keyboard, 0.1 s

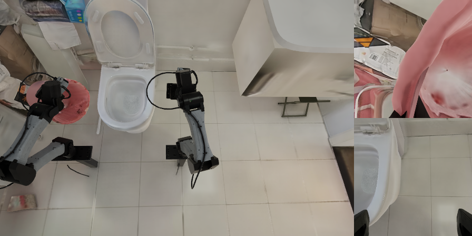R 51 812 483, -12 75 65, 99 10 6, 83. L -593 886 504, -61 42 67, 52 85 -7, 5. Camera 1505, 5 92 38, 100 -5 0

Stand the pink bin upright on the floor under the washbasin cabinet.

R> a8 f1 s4 i2 j1 x4 L> d23 r12 w3 i3 e3 l2 x5
